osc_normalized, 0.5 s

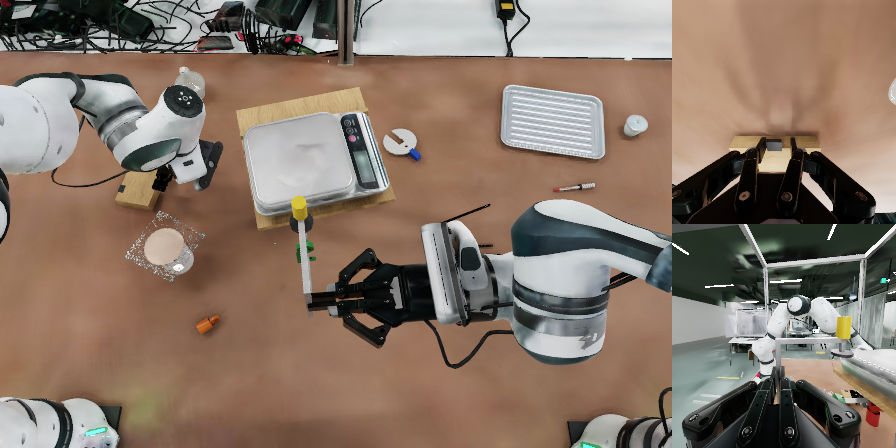R 169 35 416, -12 99 0, 99 12 0, 8. L 566 434 37, 7 41 -91, -99 17 0, 43. Camera 3 0 1023, 42 2 -91, 3 -100 -1

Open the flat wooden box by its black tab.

[0.232, 0.078, 0.000, -0.009, 0.001, -0.101, 1.00, 0.000, 0.000, -0.001, 0.000, 0.000, 0.000, 0.04]
